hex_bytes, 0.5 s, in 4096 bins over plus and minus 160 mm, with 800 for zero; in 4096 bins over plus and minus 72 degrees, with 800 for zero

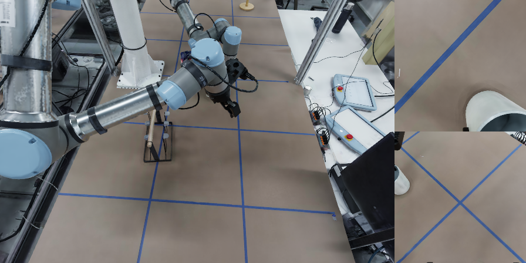R 105 602 527, 26 94 23, 65 1 -76, 87. L 151 834 907, -4 100 0, -77 -3 -64, 5. Camera 916, 0 82 57, 100 0 0

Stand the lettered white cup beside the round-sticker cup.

8008008008008008000008017FF7FD800800800FFF
